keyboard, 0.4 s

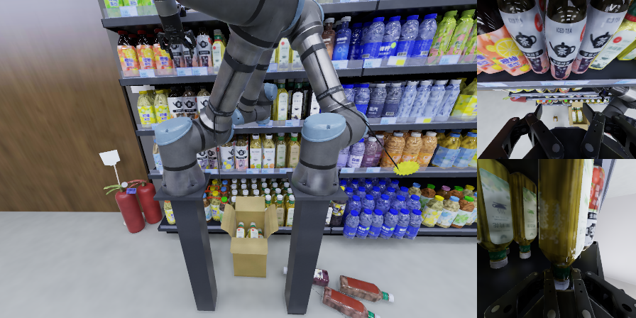R -105 90 1095, -84 -5 54, -54 0 -84, 30. L -250 -54 951, 3 87 49, 100 0 -6, 88. Camera 256, -2 43 90, 100 4 0

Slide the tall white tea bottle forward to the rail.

R> d43 r5 s10 i1 e3 j2 z28
